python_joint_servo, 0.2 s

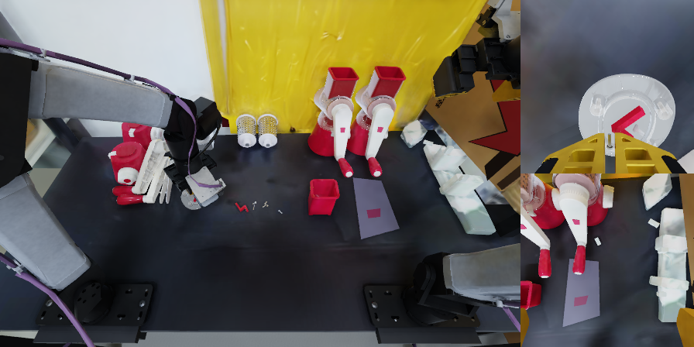R joints -14 78 97 -84 -5 -11, 276 -360 298, 43 -1 -90, -3 -100 0, 93. L joints -30 102 62 -51 0 110, 259 157 31, 0 0 -100, -64 77 0, 2. Camera -88 1 526, 63 -1 -78, 0 -100 1
right.servo_j([-0.239, 1.366, 1.697, -1.463, -0.090, -0.183])
right.gripper.move(0.093)
left.servo_j([-0.532, 1.775, 1.087, -0.884, 0.000, 1.914])
left.gripper.move(0.002)

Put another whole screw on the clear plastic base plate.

left.servo_j([-0.532, 1.795, 1.083, -0.868, 0.001, 1.914])
left.gripper.move(0.000)
